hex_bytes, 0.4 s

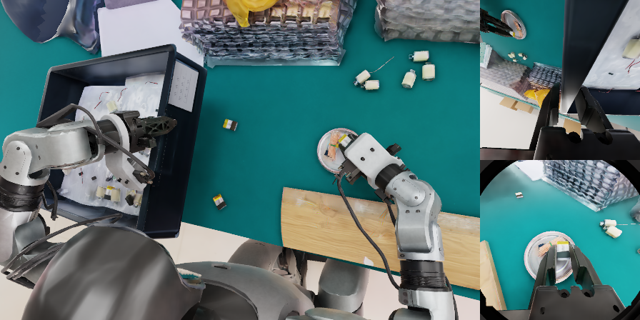R -33 673 124, -59 48 65, 74 0 68, 18. L -316 484 144, 31 88 37, -95 27 17, 20. Camera 703, -35 93 14, 94 35 0

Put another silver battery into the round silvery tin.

89D7EC7BD7FF80C7FA604800800800800800800FFF
